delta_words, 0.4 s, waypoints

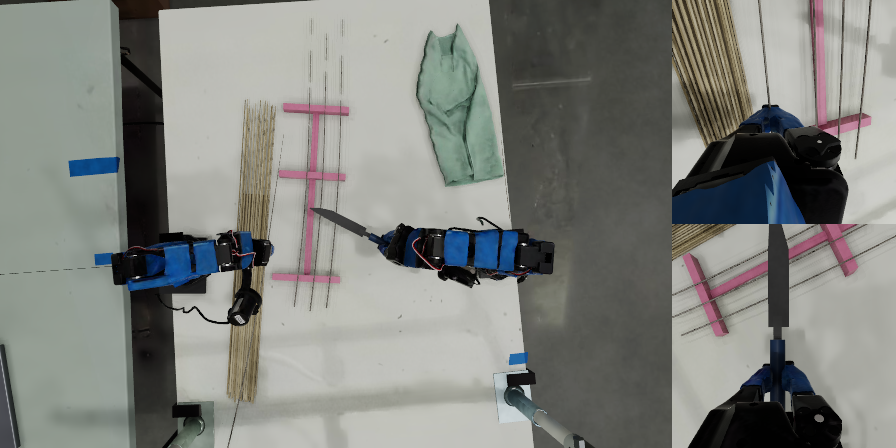R 108 702 7, -33 94 4, 46 13 88, 15. L -120 743 -10, 29 96 4, 94 -28 -18, 2. Camera 809, 1 100 6, 100 -1 0

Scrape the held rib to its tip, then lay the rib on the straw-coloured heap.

R left 7 up 5 near 39 tipnear 2 ccw 2 tipleft 1 close 15 L left 44 down 26 away 39 tipaway 2 ccw 4 tipleft 5 close 2
